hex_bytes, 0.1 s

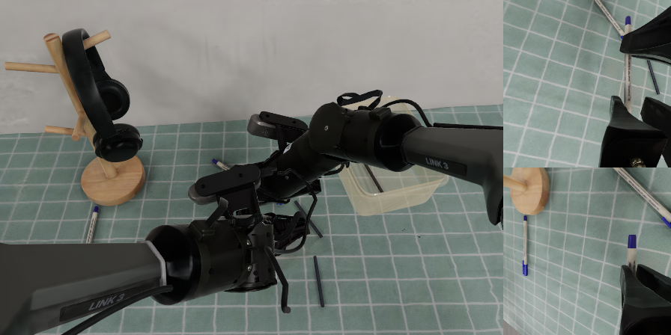R -18 554 353, -52 84 14, 85 50 16, 8. L -15 534 275, 2 86 51, 97 -14 20, 25. Camera 641, -3 80 60, 100 4 0

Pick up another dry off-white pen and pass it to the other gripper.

800800800800800800FFF8007FE825800800800C2C
